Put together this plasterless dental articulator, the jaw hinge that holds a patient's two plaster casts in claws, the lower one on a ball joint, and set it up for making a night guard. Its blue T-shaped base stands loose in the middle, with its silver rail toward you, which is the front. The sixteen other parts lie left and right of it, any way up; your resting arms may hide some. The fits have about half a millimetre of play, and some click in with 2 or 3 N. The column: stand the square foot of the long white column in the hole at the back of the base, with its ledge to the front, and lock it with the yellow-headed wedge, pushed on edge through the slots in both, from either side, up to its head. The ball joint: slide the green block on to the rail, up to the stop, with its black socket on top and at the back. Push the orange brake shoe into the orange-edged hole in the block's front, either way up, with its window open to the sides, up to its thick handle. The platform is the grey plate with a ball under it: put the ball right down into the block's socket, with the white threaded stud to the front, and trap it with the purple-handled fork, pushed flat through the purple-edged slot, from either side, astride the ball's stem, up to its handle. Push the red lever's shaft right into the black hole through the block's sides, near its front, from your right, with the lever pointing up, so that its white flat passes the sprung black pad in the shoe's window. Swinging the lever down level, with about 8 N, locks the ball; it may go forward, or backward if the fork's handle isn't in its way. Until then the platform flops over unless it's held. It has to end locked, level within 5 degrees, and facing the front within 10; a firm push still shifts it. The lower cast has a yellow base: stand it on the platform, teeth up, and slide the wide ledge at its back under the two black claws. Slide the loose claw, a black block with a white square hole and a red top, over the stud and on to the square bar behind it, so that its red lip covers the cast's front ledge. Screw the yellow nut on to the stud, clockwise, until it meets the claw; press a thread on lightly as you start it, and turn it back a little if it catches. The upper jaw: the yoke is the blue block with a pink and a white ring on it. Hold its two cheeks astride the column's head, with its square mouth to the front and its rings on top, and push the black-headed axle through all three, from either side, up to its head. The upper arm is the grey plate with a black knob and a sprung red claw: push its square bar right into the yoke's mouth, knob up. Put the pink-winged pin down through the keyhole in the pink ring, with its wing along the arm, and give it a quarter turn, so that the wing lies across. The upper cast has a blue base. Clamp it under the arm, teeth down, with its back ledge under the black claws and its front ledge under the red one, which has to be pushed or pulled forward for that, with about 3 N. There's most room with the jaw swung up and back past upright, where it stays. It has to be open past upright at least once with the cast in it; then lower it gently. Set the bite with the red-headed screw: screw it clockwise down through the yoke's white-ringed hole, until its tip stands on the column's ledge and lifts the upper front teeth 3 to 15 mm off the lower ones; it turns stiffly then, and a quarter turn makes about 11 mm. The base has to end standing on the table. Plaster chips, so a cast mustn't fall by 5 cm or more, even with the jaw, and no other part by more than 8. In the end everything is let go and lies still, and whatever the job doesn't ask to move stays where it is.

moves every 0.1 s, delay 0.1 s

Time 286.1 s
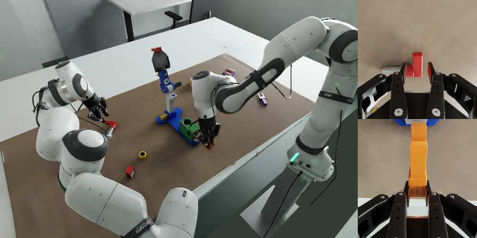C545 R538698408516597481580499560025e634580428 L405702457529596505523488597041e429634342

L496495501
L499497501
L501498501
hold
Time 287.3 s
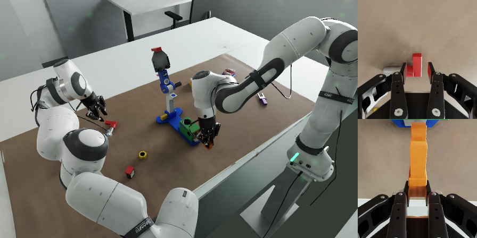C545 R538698408516597481580499560025e634580429 L404701457528596506523487597041e430634343

R495499503
R494499502
R494499502
R493499503
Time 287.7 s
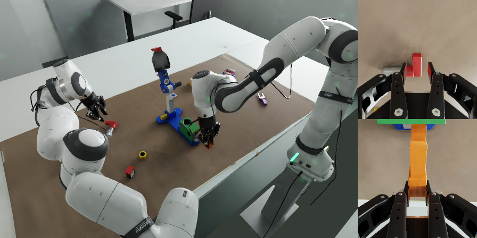C545 R538699409516597481580499560025e634580429 L404701457528596506523487597041e430634343

R493499503
R493499503
R493499503
R493500502
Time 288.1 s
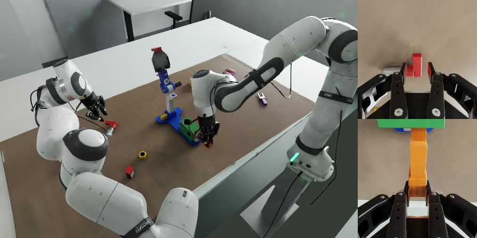C545 R537698410515597480580499559025e634580429 L403701457528596506523487597041e430634343

R494500502
R494500502
R494500502
R494500502
R494501502
R495501501
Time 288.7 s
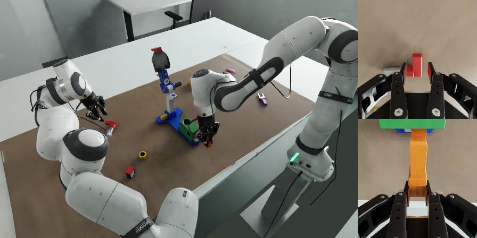C545 R537698410515597481580499560025e634581429 L403700457528596506523487597041e430634343

R495501501
R495501502
R498501501
R502501499
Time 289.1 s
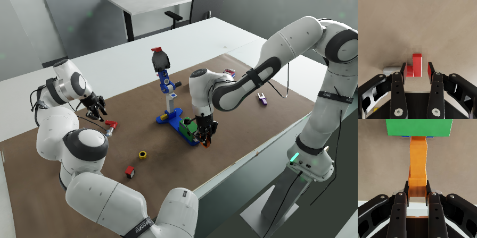C545 R535698411516597481580499561025e632581430 L403700457528596506523487597041e430634343

R504501498
R504500498
R504499498
R504499498
R504499498
R504499498
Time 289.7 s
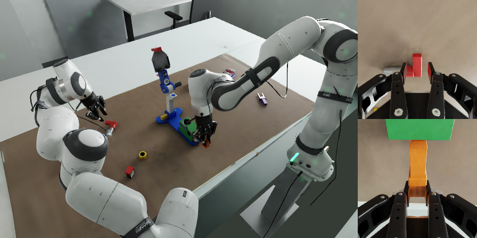C545 R535698411516597480580499561025e632582431 L403700457528596506523487597041e430634343

R503499499
R503499499
R502499500
R502499501
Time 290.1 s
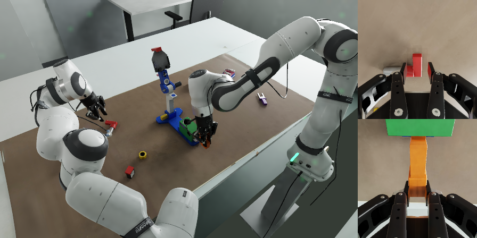C545 R535699410516597480580499560025e632582431 L403700457528596506523487597041e430634343

R502498501
R501498501
R501498501
hold
hold
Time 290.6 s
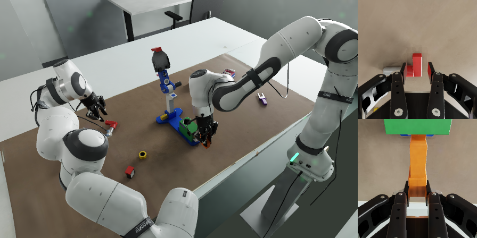C545 R535698410516597481580498560025e632581430 L403701457528596506523487597041e430634343

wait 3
R499501501498501500490
R498501502
R498501503
R497501504
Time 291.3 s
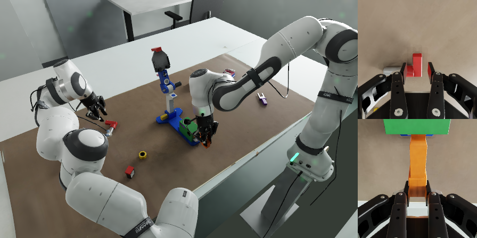C545 R535698410516597480580499560025e632581430 L403701457528596506523487597041e430634343

R497501504
R496501505
R496501506
R495501506
R495501507
R494501508
R494501508
R493502509
R494502508
R494502508
